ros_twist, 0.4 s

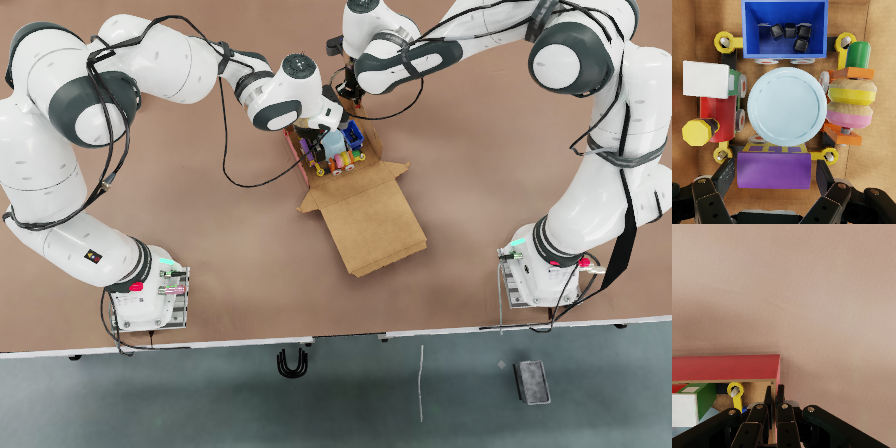R 462 -72 79, 0 0 -100, 35 -94 0, 6. L 324 68 58, 0 -1 -100, -93 -38 1, 82. Camera -255 16 1139, 31 0 -95, -6 -100 -1

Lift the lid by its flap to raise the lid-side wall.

right_twist: {linear: {x: 0.000, y: 0.000, z: 0.000}, angular: {x: 0.00, y: 0.00, z: 0.00}}
right_gripper: {position: 0.000}
left_twist: {linear: {x: -0.066, y: 0.000, z: 0.161}, angular: {x: 0.01, y: -0.01, z: 0.19}}
left_gripper: {position: 0.081}
